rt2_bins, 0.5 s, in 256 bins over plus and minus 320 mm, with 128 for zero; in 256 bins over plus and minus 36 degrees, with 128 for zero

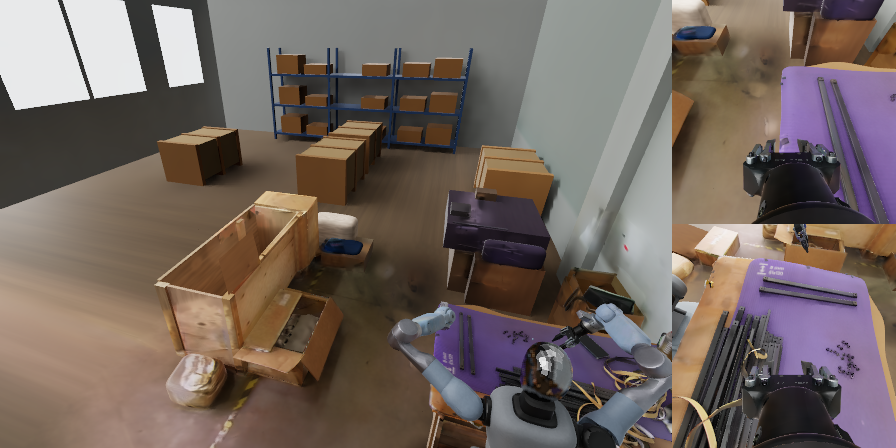R 569 -245 221, 4 49 -87, 99 10 10, 50. L 623 311 115, 57 -1 -82, 0 -100 1, 42. Camera -922 442 1565, 84 27 -47, 31 -95 0

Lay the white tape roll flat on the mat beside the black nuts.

0 65 65 114 81 133 173 130 128 128 128 128 128 128 151
